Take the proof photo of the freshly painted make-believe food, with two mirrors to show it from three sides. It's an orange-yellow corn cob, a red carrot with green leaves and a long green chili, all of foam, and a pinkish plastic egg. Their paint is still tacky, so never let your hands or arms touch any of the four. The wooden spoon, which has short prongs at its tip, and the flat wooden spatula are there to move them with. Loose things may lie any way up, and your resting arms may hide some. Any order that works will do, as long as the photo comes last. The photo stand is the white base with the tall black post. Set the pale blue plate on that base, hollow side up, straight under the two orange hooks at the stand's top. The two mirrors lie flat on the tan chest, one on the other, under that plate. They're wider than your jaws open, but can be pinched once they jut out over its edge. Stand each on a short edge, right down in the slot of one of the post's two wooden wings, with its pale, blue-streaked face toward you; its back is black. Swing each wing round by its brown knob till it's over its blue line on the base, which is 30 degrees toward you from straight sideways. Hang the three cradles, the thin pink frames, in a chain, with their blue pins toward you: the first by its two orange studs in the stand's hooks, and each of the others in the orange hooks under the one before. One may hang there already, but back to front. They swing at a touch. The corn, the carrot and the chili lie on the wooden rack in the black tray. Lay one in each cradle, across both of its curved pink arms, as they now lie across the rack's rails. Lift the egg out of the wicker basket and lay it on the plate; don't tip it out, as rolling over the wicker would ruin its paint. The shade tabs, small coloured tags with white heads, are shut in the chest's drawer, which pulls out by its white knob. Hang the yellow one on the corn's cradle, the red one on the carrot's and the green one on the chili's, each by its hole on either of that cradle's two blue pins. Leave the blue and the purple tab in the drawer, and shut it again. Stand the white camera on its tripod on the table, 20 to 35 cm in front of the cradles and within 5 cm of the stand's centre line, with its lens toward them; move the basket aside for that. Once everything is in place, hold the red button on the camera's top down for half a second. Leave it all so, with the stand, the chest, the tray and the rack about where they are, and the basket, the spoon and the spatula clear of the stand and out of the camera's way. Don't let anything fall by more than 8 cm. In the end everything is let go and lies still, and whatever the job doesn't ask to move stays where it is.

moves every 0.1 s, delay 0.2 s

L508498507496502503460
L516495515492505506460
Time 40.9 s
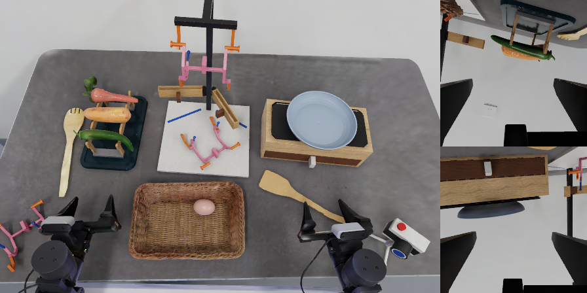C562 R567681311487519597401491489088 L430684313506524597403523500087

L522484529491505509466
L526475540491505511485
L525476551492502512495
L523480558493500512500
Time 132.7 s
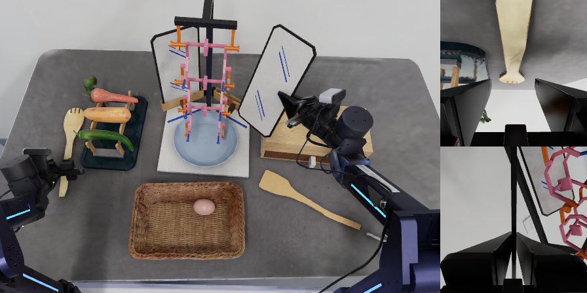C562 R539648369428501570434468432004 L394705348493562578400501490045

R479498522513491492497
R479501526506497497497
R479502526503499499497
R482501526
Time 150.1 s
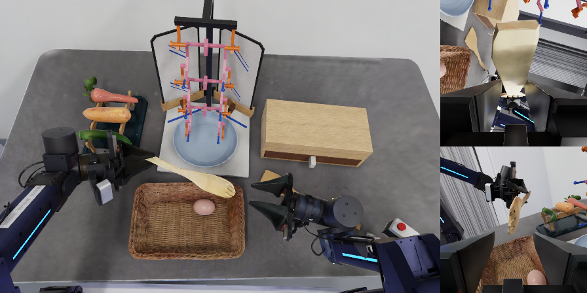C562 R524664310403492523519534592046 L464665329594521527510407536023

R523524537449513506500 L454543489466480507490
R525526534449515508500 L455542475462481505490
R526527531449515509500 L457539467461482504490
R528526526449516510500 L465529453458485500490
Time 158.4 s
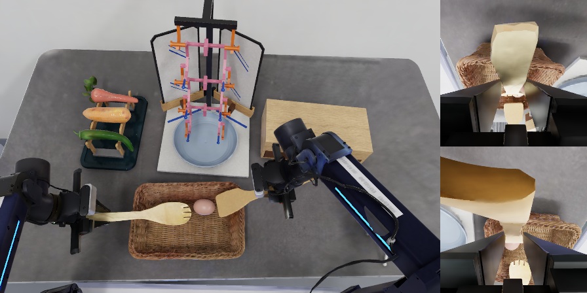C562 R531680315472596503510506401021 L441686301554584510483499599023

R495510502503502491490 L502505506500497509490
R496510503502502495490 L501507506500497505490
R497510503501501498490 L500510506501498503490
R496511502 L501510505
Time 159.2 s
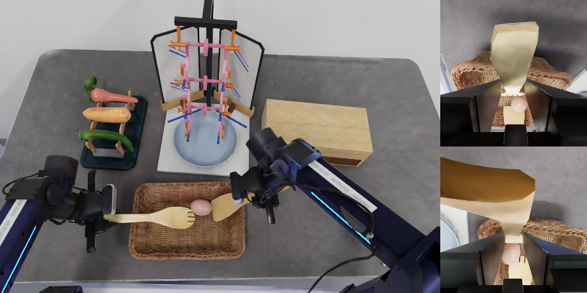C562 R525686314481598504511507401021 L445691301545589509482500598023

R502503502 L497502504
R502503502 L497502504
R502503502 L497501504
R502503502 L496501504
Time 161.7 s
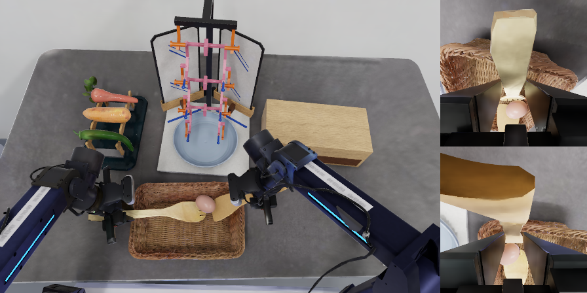C562 R525687315482598505510507401021 L453692305542591503476508597023

R500488501 L509486502500500497490
R500485501 L508484500500501497490
R500486500 L507485498499501497490
R500487499 L507485498499501497490
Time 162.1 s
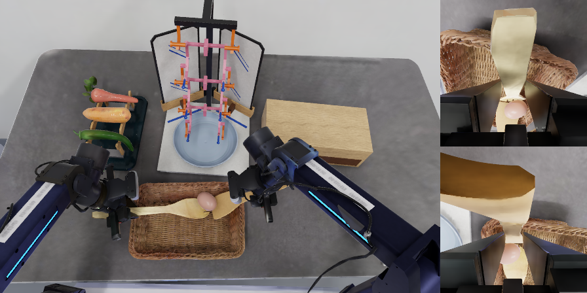C562 R525684316482598506510508401021 L455690306543590503475509596023

R500487499 L507485499499501497490
R502489499499500503490 L504493498501501492490
R505491499498500506490 L501501498503501487490
R506491499498499508490 L502504498504503483490
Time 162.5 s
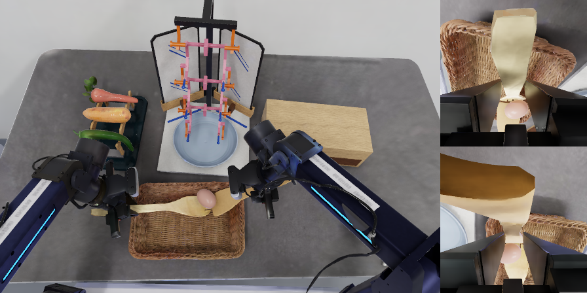C562 R525679317482598506509508401021 L455686306543590503474509596023

R504490498498498509490 L504503500506504481490
R503491497497498509490 L506502500507504481490
R503491497497498509490 L507502500507504481490
R503491497498498510490 L507502501508503481490
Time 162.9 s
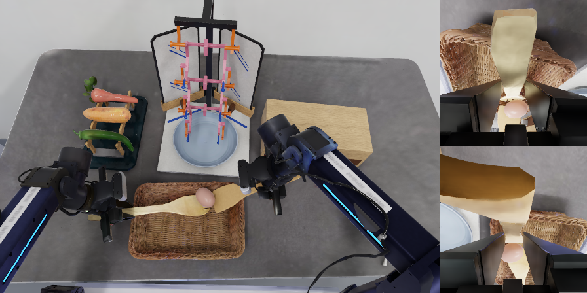C562 R528677317475597505508508401021 L453690305556583506475510596023

R503491497498498510490 L507502502508503481490
R502492497498498509490 L508501502507503482490
R501493497498498509490 L510500502507503483490
R501492497498498508490 L510500502507502483490
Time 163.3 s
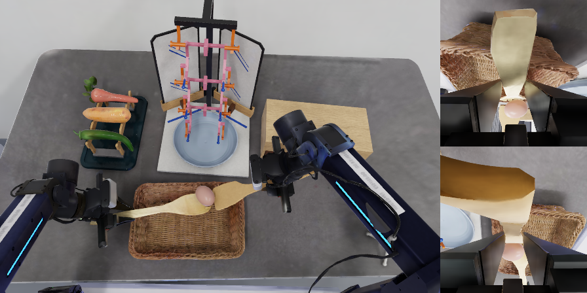C562 R530674318465594503507506400021 L452694305570570510477508597023

R501492497498499508490 L509500502507502483490
R500494496499499506490 L508496502505502487490
R498495497499498504490 L507492502504502492490
R497497497499498503490 L506491501503501494490
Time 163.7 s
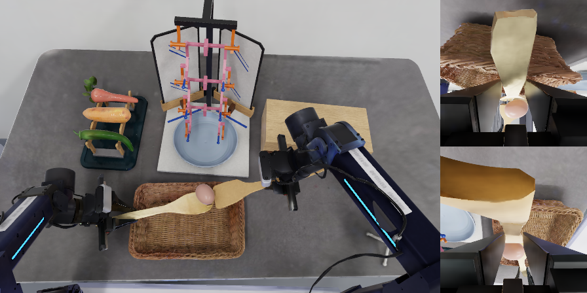C562 R532672318459591502506505400021 L454697305579560513479507598023

R497498497499499503490 L506492501502501494490
R498498497 L506492501502501494490
R498498498 L506492500502501495490
R498498499 L504494500501501496490
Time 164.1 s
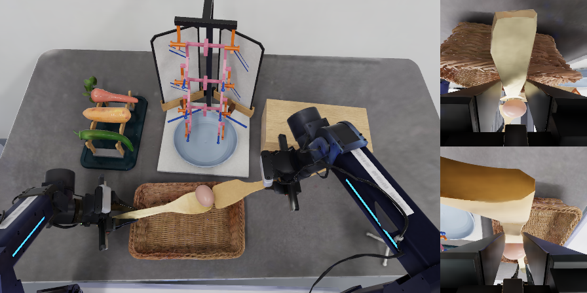C562 R531672317458591501507505400021 L454696305580559513480505598023

R499498499 L503497500
L502497500
L501497500
L501498500
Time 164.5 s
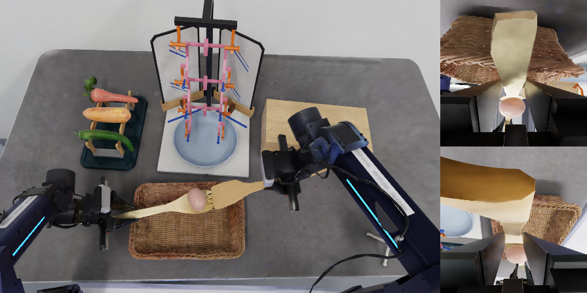C562 R531671317456590501508505400021 L455695305582556513481505598023

hold
hold
R511501499500506502490
R521502497500512504490
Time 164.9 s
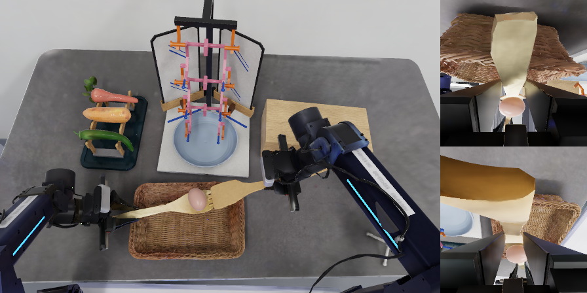C562 R531671317456590501508505400021 L455695305582555513481505598023

R530503497501517505490 L501499498500497501490
R531503498501518506490 L501500496500494502490
R539502500504517502490 L503499493500489502490
R547501502506515497490 L503499492500485503490
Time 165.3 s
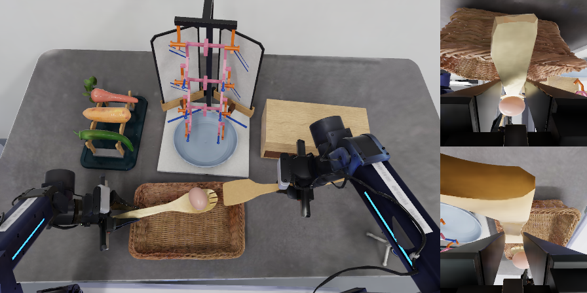C562 R542672315452587510489506401021 L456693305583554516479504598023

R558500499507514490490 L506497491500479503490
R567501496507514485490 L507497492499474504490
R571502488503516484490 L510497494498469503490
R570501482500517486490 L511497496497466502490
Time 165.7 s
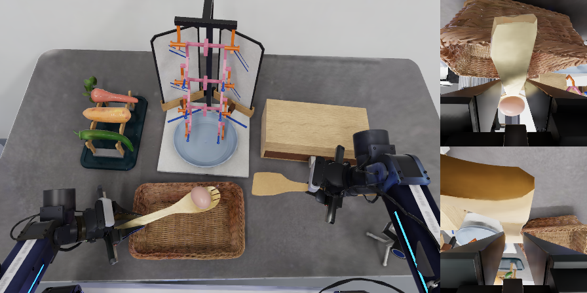C562 R563672315464589527469516406021 L460691298578554533461501592023

R567501473495520491490 L514499501497463501490
R564500468492522495490 L515499506498460501490
R562497468490527508490 L517499512501458500490
R560495471491531519490 L518496517504457498490
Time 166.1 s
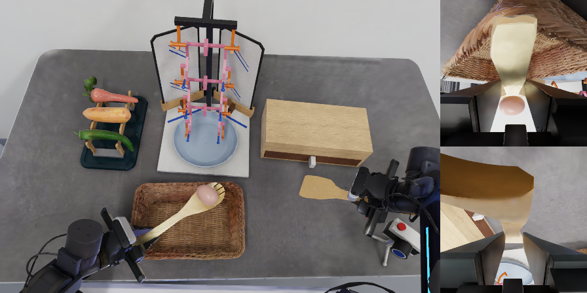C562 R589671306484594530447518417021 L469693292561561550435503576022

R557501492499525529490 L520493520506460496490
R554506512508519533490 L523492520506463494490
R552516527515511528490 L519493518506469494490
R548522532518505521490 L515493516507474494490
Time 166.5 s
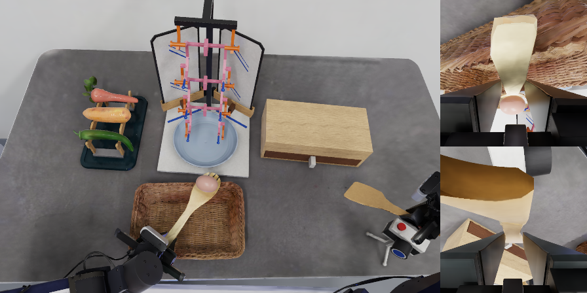C562 R615672302468588535419493442021 L479697293534565568411499545022

R544531533520500513490 L508493514507480496490
R543538533521497508490 L504494513507484498490
R535543530519495503490 L499493511507489499490
R529545527518494501490 L496492509507493499490
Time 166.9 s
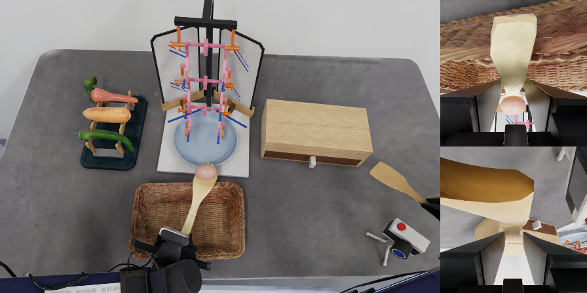C562 R631682312454572552418488444021 L485697295522565573404502527022

R517541518512495499490 L494492508506495499490
R509539511508497500490 L495492508507495500490
R503532505504499500490 L495492508507495500490
R499530502 L495492508507495499490
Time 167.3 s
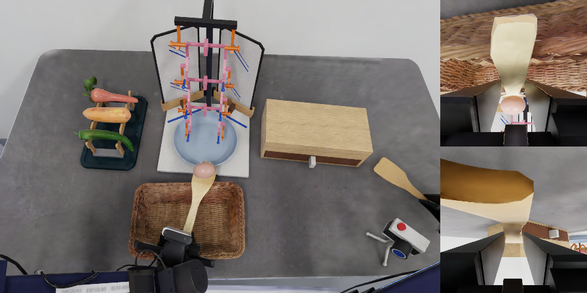C562 R642699320450561561422499437021 L486698296519564574403502523022

R498517502 L496492508506496499490
R497507502 L497494506505497500490
R496502501 L498496504503498500490
R496501501 L499498502
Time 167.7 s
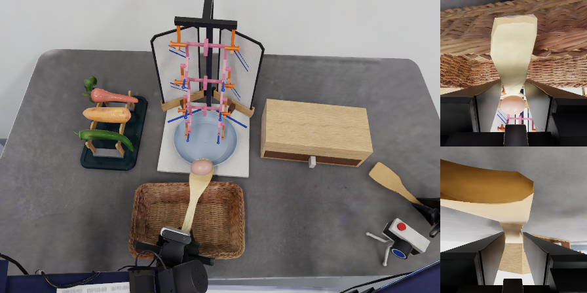C562 R643707320451561562422502437021 L485696297517561578402502520022

R497501501
R497501501
R497501500
R497501500
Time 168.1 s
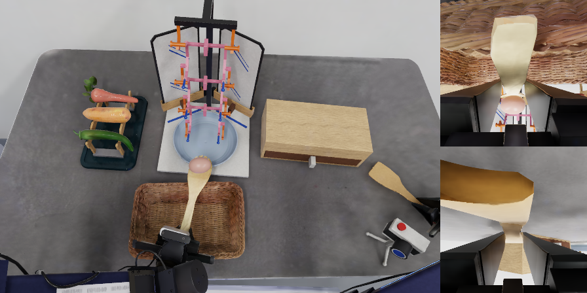C562 R642708320450560563422502437021 L484696298516560578402502519022

R498501500
hold
hold
hold
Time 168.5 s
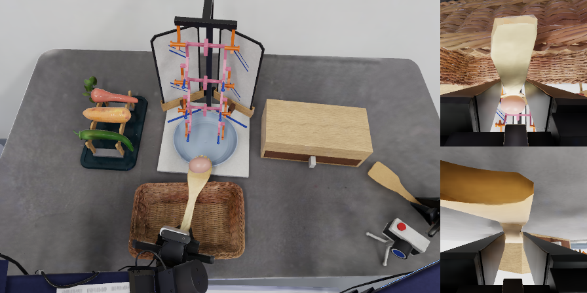C562 R642708321450560563422501437021 L484696298516560579402502519022

hold
L500498504497500501490
L500497509494500502490
L501497514489501503490
L501498517485502505490
L502498518485503505490
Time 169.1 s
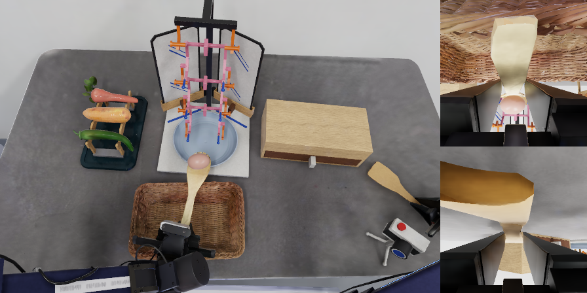C562 R642708321449559563422500437021 L484694302514564576401502516022

L502500518486504505490
L502502518489504504490
L503503518491504503490
L503504518493503502490
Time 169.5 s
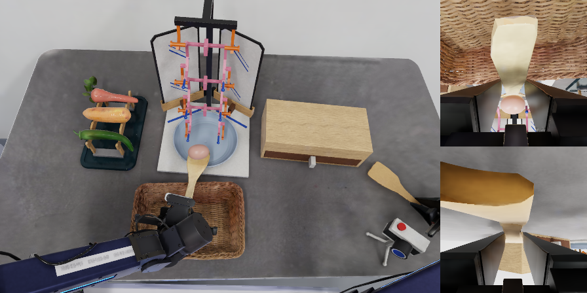C562 R642708321449559563422500437021 L484692311510575565401500516022

L504503518494503501490
L505503518494503500490
L505503517494503500490
L505504515494503501490
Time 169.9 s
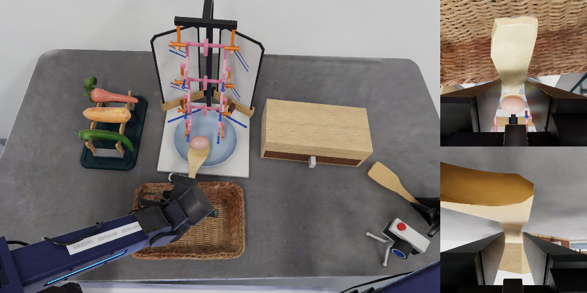C562 R642708321449559563422500437021 L485693319509579561401499516022

L504504514494503501490
L504504513494503501490
L504504514495503500490
L505504511495503500490
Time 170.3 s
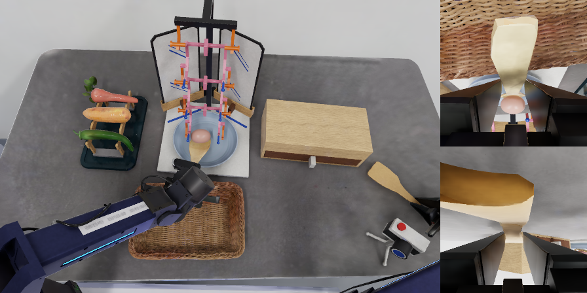C562 R642708321449559563422500437021 L485694325507582557401498516022

L505503509494503500490
L505502506494503500490
L504503505494503500490
L504501503494503500490
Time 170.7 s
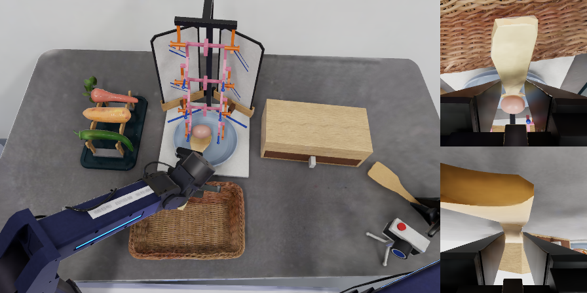C562 R642708321449559563422500437021 L486694331507585553401498516022

L504499503493503500490
L504497501493502500490
L503497499493502500490
L503497498493502500490
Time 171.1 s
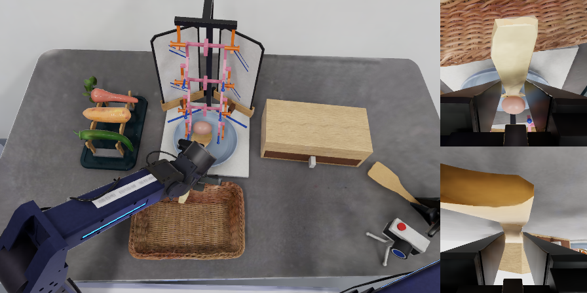C562 R642708321449559563422500437021 L486693334506587548401497517022

L503496499493502500490
L503497498493503500490
L503497497493503500490
L503497498492502500490
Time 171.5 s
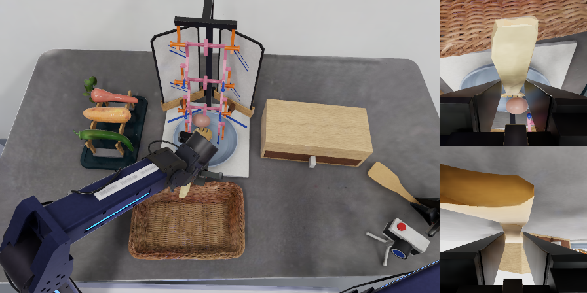C562 R642708321449559563422500437021 L486691335505590544401497517022

L503497498492502500490
L502497496493502500490
L503497494493502500490
L503497491493502500490
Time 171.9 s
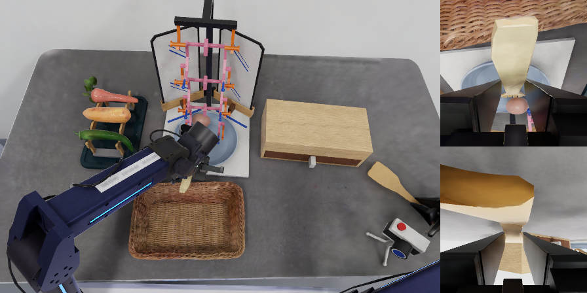C562 R642708321449559563422500437021 L487688336504592539401497517022

L502499489494502499490
L502500487494502499490
L503499486495502499490
L504498486495501499490
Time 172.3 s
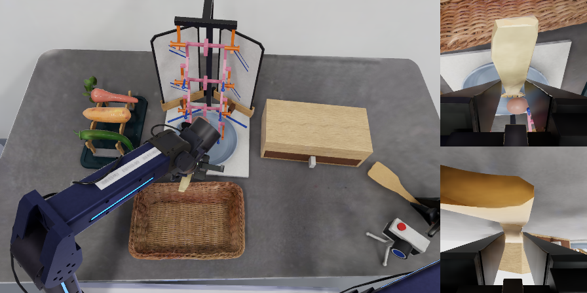C562 R642708321449559563422500437021 L486686334503594534402497518022

L504497486495501499490
L503498485495501498490
L503498483495501498490
L503498482496501498490
